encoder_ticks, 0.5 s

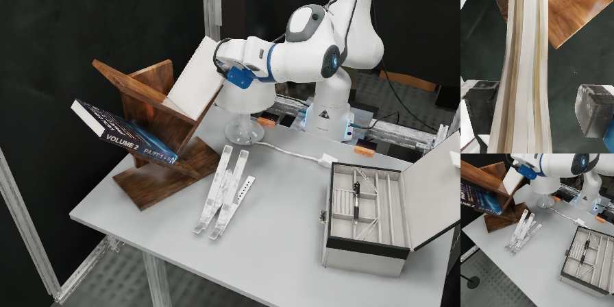R joints 0 -21 -1 -141 -71 95 31, 394 -192 333, -11 -94 -32, 67 -31 68, 37. Camera 1295 259 919, -68 -33 -66, -44 90 0
2048,1813,2041,444,1243,3124,2406,37

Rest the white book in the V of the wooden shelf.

2054,1814,2056,451,1257,3109,2405,47
